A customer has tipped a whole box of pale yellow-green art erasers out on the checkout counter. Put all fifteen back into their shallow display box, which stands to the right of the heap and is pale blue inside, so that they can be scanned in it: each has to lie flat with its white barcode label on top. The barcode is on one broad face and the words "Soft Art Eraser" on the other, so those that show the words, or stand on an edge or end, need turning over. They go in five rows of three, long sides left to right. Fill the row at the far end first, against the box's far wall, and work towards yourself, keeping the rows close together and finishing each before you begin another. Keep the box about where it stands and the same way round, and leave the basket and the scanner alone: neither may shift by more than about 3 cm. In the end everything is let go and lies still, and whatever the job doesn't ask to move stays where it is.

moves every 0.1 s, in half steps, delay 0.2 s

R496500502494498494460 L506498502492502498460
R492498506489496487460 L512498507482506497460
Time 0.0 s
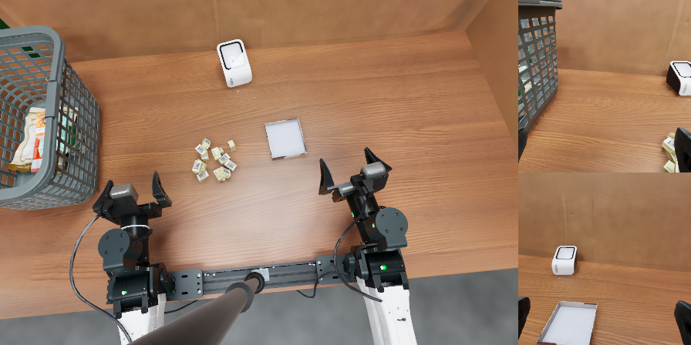C571 R551648316475499597597501525103 L430657305483511598598497518103

R485502513481494477460 L525500513470512495461
R479490519482490469467 L535490520468516492479
R477488525482488463478 L543490524466518492490
R478494531482486459494 L545494526464520494500
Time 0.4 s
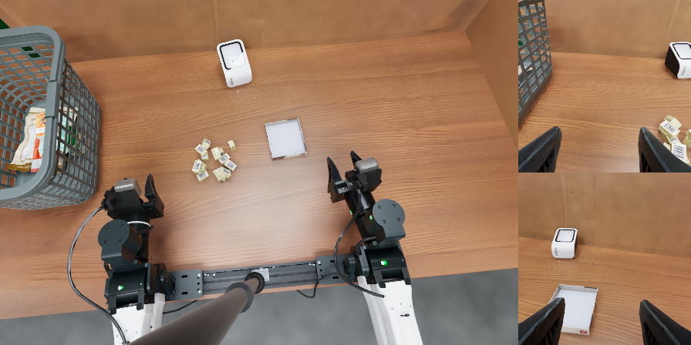C571 R549654318473515595596497528037 L433661307488528595599497513045

R478494533484486457500 L547494530464518494500
R478494535486484455500 L548492532464518496500
R480492537488482457500 L550494533464518496500
R482492539488482457500 L548494534464516496500
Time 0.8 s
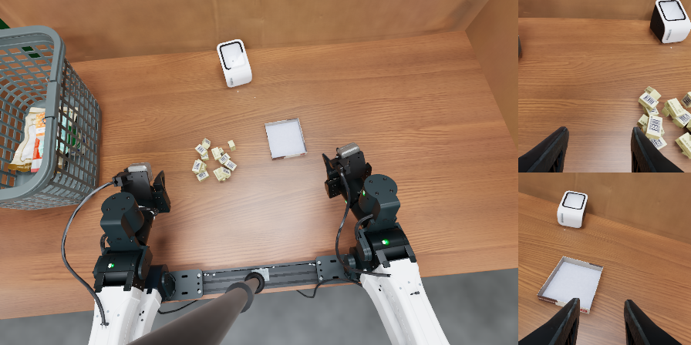C571 R544659322469537588591483539032 L441665310500553585600496502044

R480494539488480457500 L548494534464514498500
R478492541488478459500 L550494537464514498500
R478490543488476459500 L550494539466514500500
R478490545488474461500 L552494539466512500500
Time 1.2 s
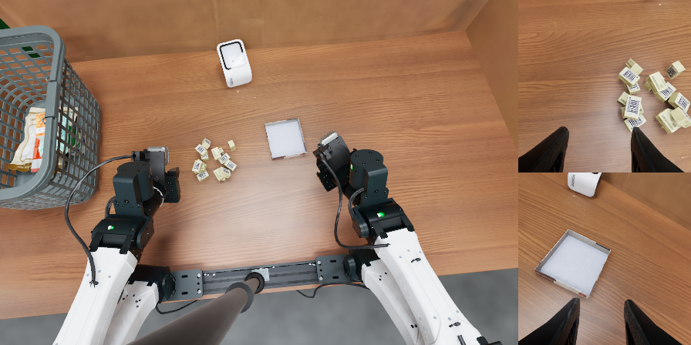C571 R541664326470556577581472552032 L449668313507574567600496494044

R478490545490472463500 L552496539466512502500
R476490545490470463500 L554494541466510502500
R476494545488470465500 L554498541464510504500
R474494547490468465500 L554500541464508506500
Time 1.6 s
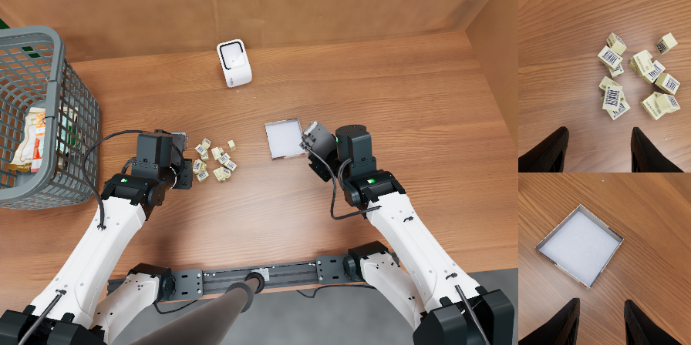C571 R538669330473573563567467567032 L456671317508590544599497488044

R476496547490468467500 L556502541464508506500
R476498547488466467500 L556504541466508506500
R476500547486464469500 L550504543466504508500
R474500549485464471500 L546506540464502508500
